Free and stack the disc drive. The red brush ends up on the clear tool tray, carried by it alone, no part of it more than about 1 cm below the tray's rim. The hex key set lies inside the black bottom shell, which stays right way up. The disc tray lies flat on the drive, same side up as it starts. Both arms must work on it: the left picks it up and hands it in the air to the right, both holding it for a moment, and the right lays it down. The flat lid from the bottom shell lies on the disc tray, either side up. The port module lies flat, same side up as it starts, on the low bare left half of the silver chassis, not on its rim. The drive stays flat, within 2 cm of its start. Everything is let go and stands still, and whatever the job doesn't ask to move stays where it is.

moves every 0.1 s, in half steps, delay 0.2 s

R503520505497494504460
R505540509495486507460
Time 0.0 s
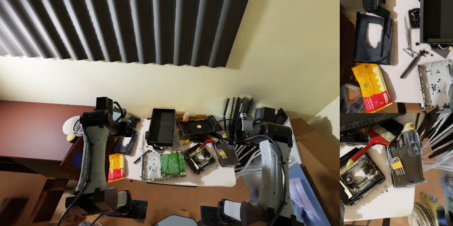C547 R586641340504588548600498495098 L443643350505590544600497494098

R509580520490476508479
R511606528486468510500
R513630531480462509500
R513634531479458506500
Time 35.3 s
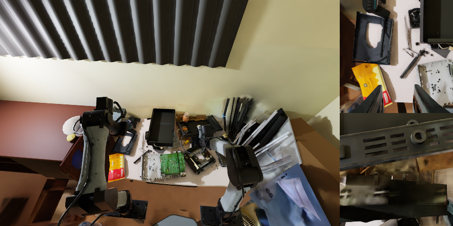C547 R555708377492585551599503511095 L443644350505590544600497494031

R503442515487490494490 L493508505
R506452511480496488490 L488516512496500499500
R506456501472496485490 L476532522492502501500
R507452495471492483490 L468548533490504500500
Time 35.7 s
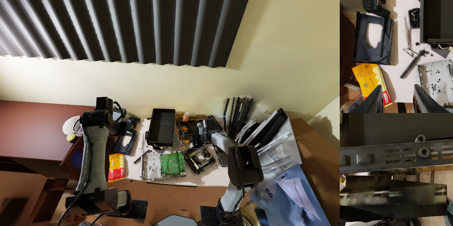C547 R554702376490591539599504517095 L442644350505590544600498495031

R494418479486480485490 L460562542486506502500
R482392466502470486490 L456568543484508501500
R482398440505468495490 L448558552489508504500
R486402427508470501490 L441544557493506507500
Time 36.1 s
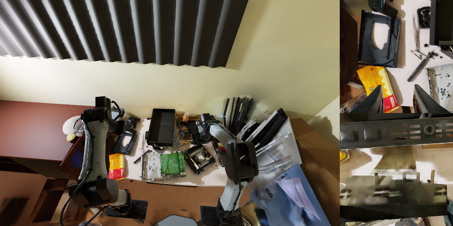C547 R553698368494598519597501522095 L436651356503592538600499495031

R460416438519462507490 L440546554490506508500
R427438443523450508490 L435548556490506510500
R385456447524432512490 L433552555490506510500
R365464448524422514490 L434554553490506510500
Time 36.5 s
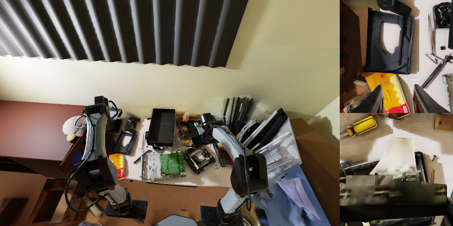C547 R547686357490597523592500539095 L427661365503595531600500493031

R357468445523418518490 L436554554490506510500
R354470442521416520490 L438554554490506508500
R346468451521414522490 L440558552490506508500
R339468460518414523490 L442564551490506508500
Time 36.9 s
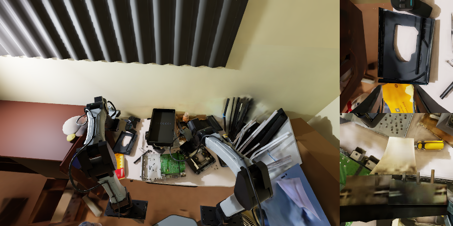C547 R524684349472593526568500573095 L419672373501597523600501490031

R339472458516412525490 L449568546491504507500
R339472456513412529490 L454572543493504507500
R352478454511418530490 L468578523491502505500
R360484455511422530490 L481584503487502502500
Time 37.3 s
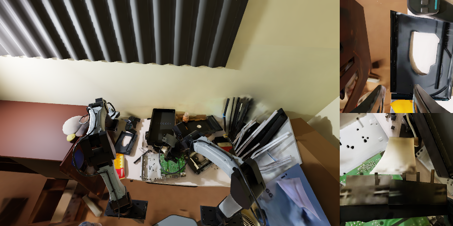C547 R499684341454588514531501595095 L412685380500599517599502488031

R392496465508436526490 L491572494488502500500
R421500474506450521490 L497566493488502500500
R452498485505466517490 L506552501494502497500
R465494490505476515490 L516542503497504493500
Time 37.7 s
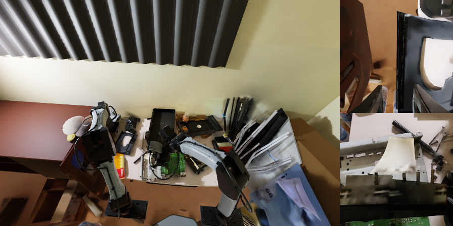C547 R483688335444583499501502600095 L410693382500599514599502487031

R485500493503486507490 L509536497497502493500
R503514492500494498490 L501534496497500493500
R507512495 L501530494495500493500
R505508495 L503526494495502493500
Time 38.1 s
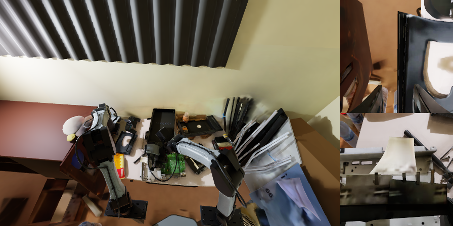C547 R479690333441581494491501600095 L410697383500599514599502487031

L503522494497502495500
L503520494
L503520494
L501516496
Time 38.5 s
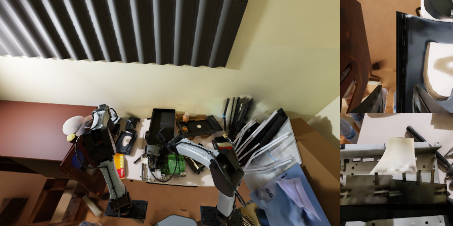C547 R480692332442581493491502600095 L410699383500599514599502486031

L501516496
L501516496
L501516496
L501516496
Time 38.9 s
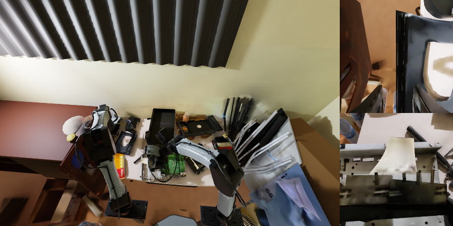C547 R480692332442581493490501599095 L410699382500599514599502486031

L501516496
L501514496
L501512496
L500508498
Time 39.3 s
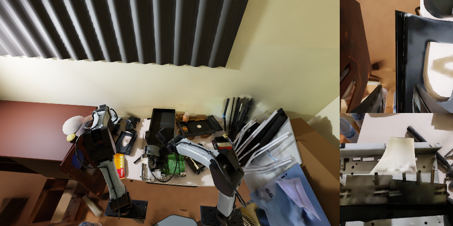C547 R480692332442581493490501599095 L411700382501599514599501486031

L500504498
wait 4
L509522506
L518542513
R513518508500504500490 L518554511
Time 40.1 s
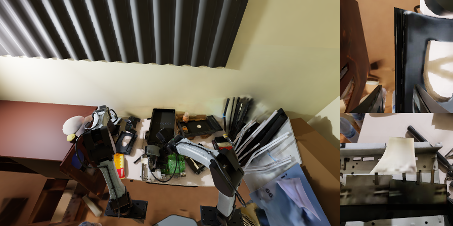C547 R480692332442581493490501599095 L410701382502599513599500486031

R524538516500508500490 L517554505
R526548517500508500490 L515540505
R521548518500508500490 L511528504
R510538512502504500490 L502514500
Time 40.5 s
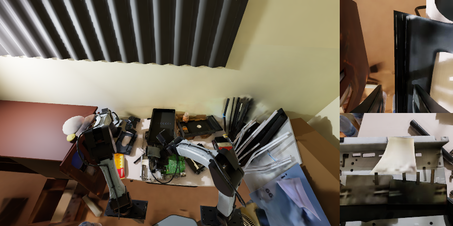C547 R482696331443582493490502599095 L411710383502599513599500486031

R502534502 L494506497
R500526502 L496502497
R501518504
R501512506
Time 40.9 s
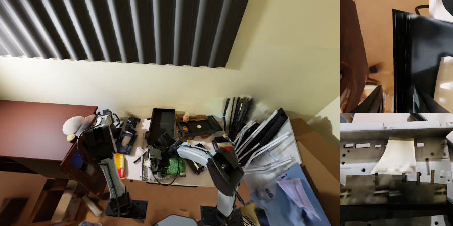C547 R483701332442581495491500600095 L411711383502599513599500486031

R501510506
R499510506
R499510506
R499510506
R499510506
R499510506
R501508504
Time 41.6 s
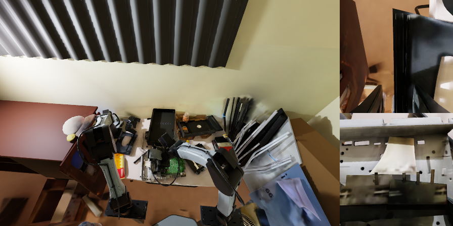C547 R482701332442581495491500600095 L411711383502599513599500486031

R502506502
hold
hold
hold
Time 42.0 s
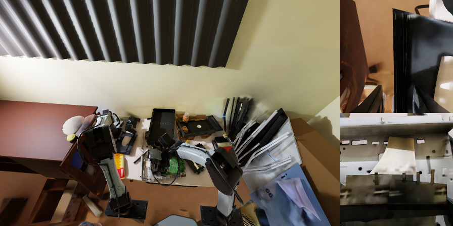C547 R482702332442582495492500600095 L411711383502599513599500486031

hold
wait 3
R500500500500500500514 L500500500500500500470
L500500500500500500470
L500498502500500500491
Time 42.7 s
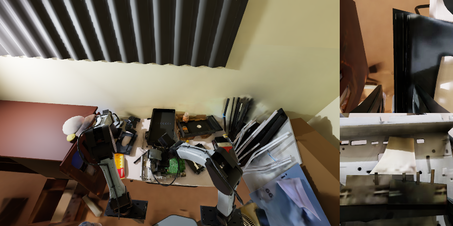C547 R482702332442582495492501600095 L411712383502599513599500486020

hold
hold
hold
hold
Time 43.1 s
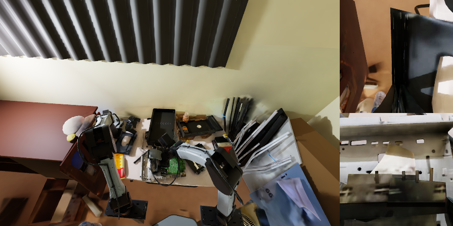C547 R482702332442582495492501600097 L411712383502599513599499486005

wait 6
L500496502
hold
L497476506493500507496
L497456508484500511496
R493456507505500505500 L487438483487500514496
R485412514512500512500 L481426460498498514496
R485392514512500512500 L491404450511498506496
R485376518514500515500 L500370451526500501496
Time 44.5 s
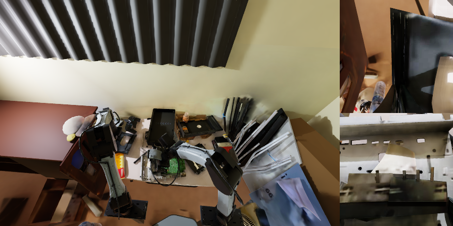C547 R483702332443582494492502600097 L411709380502600502599499486005

R490382512514504513500 L525330474536506502496
R497394506511506508500 L556310492538514503496
R518414491506518501500 L595334492530518501496
R532424479505526497500 L621356495526522501496
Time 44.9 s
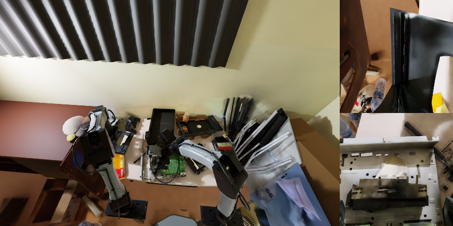C547 R482691332441581496493499600097 L411692374501600509599501487005

R544422471507540493500 L643406482519524497496
R553426463506550489500 L650444476515524495496
R559430466507558485500 L654468466513522496496
R564434471507566485500 L650480465511522498496
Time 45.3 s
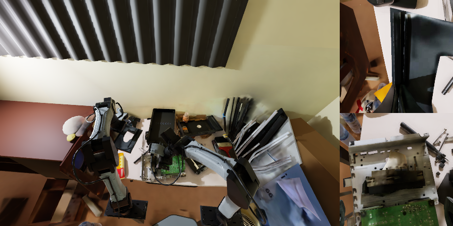C547 R488679328445583507508497600097 L433674371503599517596502471005

R561420476508570489500 L646478467512520500496
R558404484511572494500 L642474468514518500496
R553406489513570496500 L642466476518516499496
R546410494514566500500 L645460485521516496496
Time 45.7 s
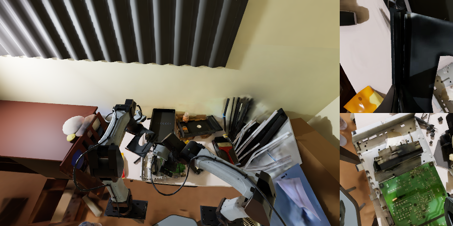C547 R498671320460589520536495593097 L460674367508598517589501454005

R541436497512558500500 L649472485515516495496
R534454502510550500500 L651484486511516496496
R521498510505538495500 L642492488511516494496
R510534514501528492500 L632502487511514494496
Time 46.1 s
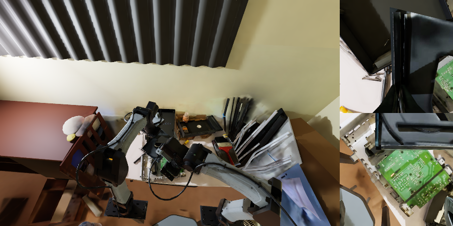C547 R504665318471591531557490582097 L483673364512597519582501443005

R507540519501518492500 L598498485511508496496
R509536520501512492500 L573492490511504496496
R507514516505506497500 L547486498511500496496
R504504513 L534484504511498496496
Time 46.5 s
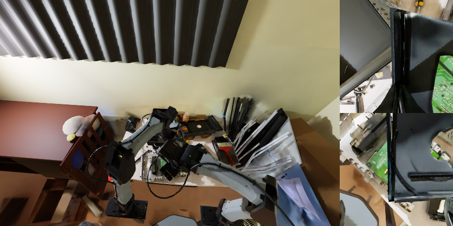C547 R505670319479592533567488574097 L504677359516597518575500433005

R503502507 L514496498505500497496
R500498502 L501510492499500496496
L497508493
R501496504 L497506491
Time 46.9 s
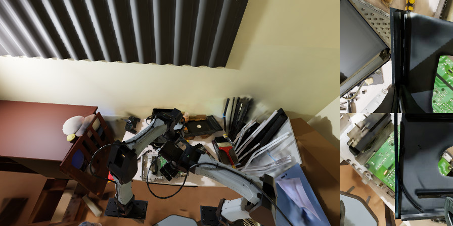C547 R505672320480592534567488573097 L508678359516597518574500433005

R502496502 L499498494
R502496502 L499498496
R500496502 L499498496
R500496502 L499498496
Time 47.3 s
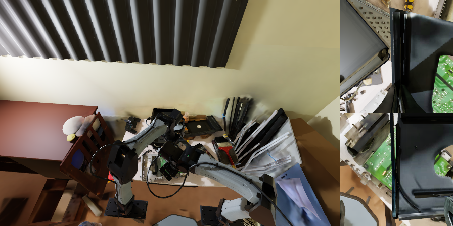C547 R505672320481592535568487572097 L508679358516597517574500433005

R500496500 L499498496
R500496500 L499498496
R500496500 L499498496
R500496500 L497494495
R500496500 L498490498
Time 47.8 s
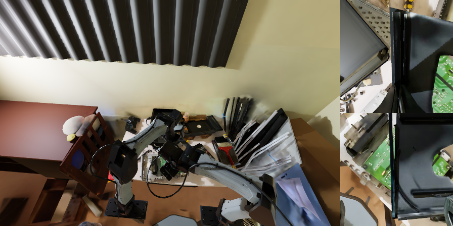C547 R505672320481592535568487572097 L508680358516597517574500433005

R500496500 L498488498
L500486498
L500486500
L498486500
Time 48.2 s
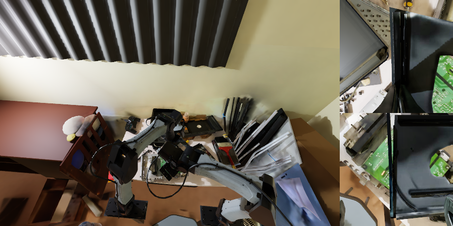C547 R505672320481592536568486572097 L508680357516597516574499433005

L498482498
L498476498505500497496
L498476498507500497496
L498476498507500497496
L498482498
L500486500502500498496
L500486500
L500484500
L500484500
L500484500
L500486500
L500486500
L500486500
L500486500
L500484500
L500486500
L502484502
L502486502
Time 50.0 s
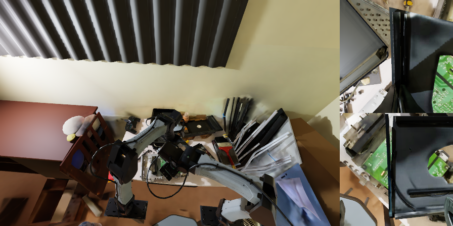C547 R505671320481591536568486572097 L507681357516597516574499433005

L502484502
R491520507493498503460 L502484502
R482540511489496506460 L502484502
R484556511487496502460 L502484502
R490568512486496498476 L502484502
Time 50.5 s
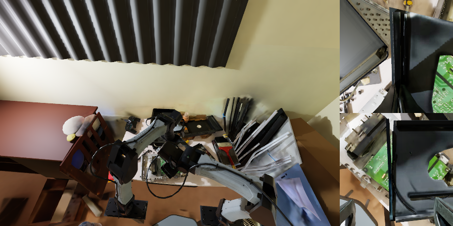C547 R503672321477590537569488572058 L507681357516597516574499433005

R494560511489496494487 L502484502
R500550510491496494500 L504486503
R503534507495498493500 L502488502
R505526505497500491500 L502492502
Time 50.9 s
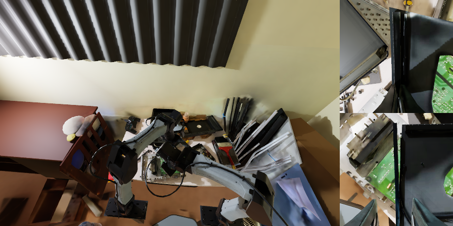C547 R500678323476591534568491573034 L507680357516597516574499433005

R505522505497500491500 L502494502
R503520505497500491500 L502494502
R505520505497502491500 L502494502
R505518507499502494500 L502494502
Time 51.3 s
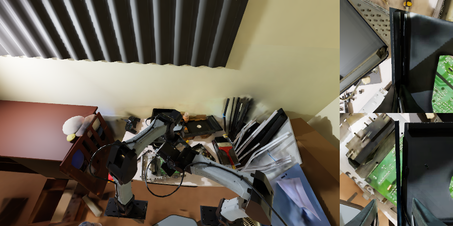C547 R500679323476591534568491573034 L507680357516597516574499433005

R505518505499500494500 L502494502
R505518505497500493500 L502494502
R508518503497500493500 L502494502
R506518503497500493500 L502496502
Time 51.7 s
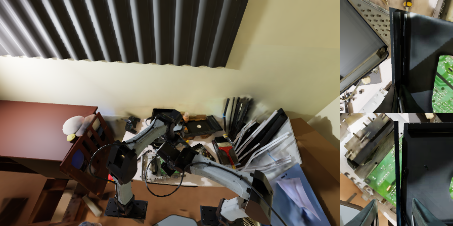C547 R500680323476591534568490573034 L507679357516597517574499433005

R506516503497500493500 L502496502
R506518503497500493500 L502496502
R506516503497500493500 L502496502
R506516503497500493500 L502496502
R506518503497500493500 L502496500
R506516503497500493500 L502496500
R506518503497500493500
R506518503497500493500
R506518503497500493500
R503496507501500496500
R498476510503500496500
R501492506501500494500
R501512506501500494500
R501518504 L498504498
R504518503 L498506498
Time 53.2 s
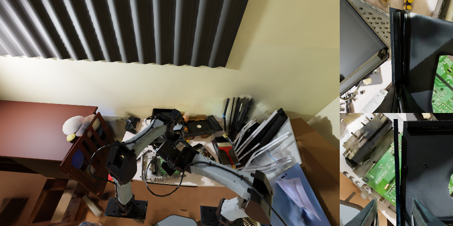C547 R501678323478591535568489572034 L508678358517597518574499433005

R504516503 L498506498
R504514501 L498506498
R504514501 L498506498
R504514501 L498506498
R504514501 L498506498
R502514500 L498506498
R502514500 L498506498
R502514500 L498506498
R502514500 L500506498
R504514501 L500506498
R504512501 L500506498
R504512501497500495466 L500506498
R504512501497500495466 L500506498
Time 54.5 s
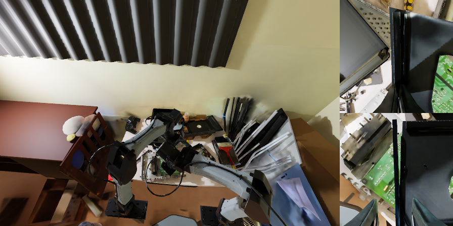C547 R501679324478591535568488572034 L508678358517597518574500433005

R502512498496500497489 L500506498
R501512496 L500506500
R498502498498498502500 L500506500
R496492497499498504500 L500506500
